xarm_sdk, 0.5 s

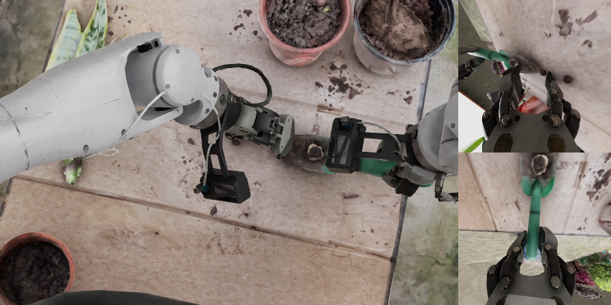R 425 -186 62, -7 17 -98, 100 4 -6, 23. L 435 -12 26, 1 -64 -77, -1 77 -64, 45. Camera 202 -6 1024, 19 5 -98, 25 -97 0
right.set_servo_cartesian([424.7, -186.2, 62.2, -176.3, -9.8, 91.6])
right.set_gripper_position(163)
left.set_servo_cartesian([434.5, -12.4, 25.8, -140.0, 0.0, -179.2])
left.set_gripper_position(314)

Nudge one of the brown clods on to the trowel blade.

right.set_servo_cartesian([425.4, -175.7, 58.8, -176.4, -9.4, 91.5])
right.set_gripper_position(0)
left.set_servo_cartesian([433.7, -13.1, 31.8, -140.1, 0.1, -179.2])
left.set_gripper_position(317)
